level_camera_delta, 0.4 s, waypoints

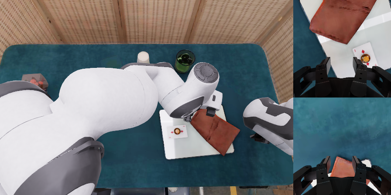R 431 795 183, -4 100 1, -29 0 -96, 45. L 168 795 263, 4 100 -1, -30 0 -95, 46. Camera 891, -1 92 38, 100 1 0

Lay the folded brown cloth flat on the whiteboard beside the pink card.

R506484495499500500501 L493484504499500500499
